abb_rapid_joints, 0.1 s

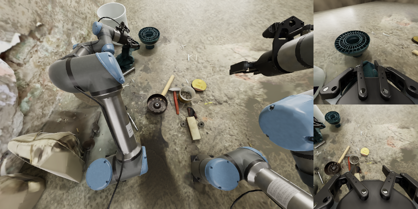R joints -72 -54 -113 -77 81 15, 376 -323 401, 45 -3 -89, -2 -100 2, 88. L joints -74 -139 -67 -49 42 69, 875 170 128, 37 -67 -64, -87 -49 0, 38. Camera 77 14 769, 40 0 -92, 0 -100 0
T_ROB_R: MoveAbsJ [-72.4,-54.5,-113.1,-76.8,80.9,15.5], vmax, fine, tool0;
T_ROB_R: g_MoveTo 87.6;
T_ROB_L: MoveAbsJ [-73.6,-139.1,-67.0,-48.9,41.6,69.0], vmax, fine, tool0;
T_ROB_L: g_MoveTo 37.9;

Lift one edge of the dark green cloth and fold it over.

T_ROB_L: MoveAbsJ [-70.8,-134.4,-69.6,-53.7,37.8,73.7], vmax, fine, tool0;
T_ROB_L: g_MoveTo 0.4;
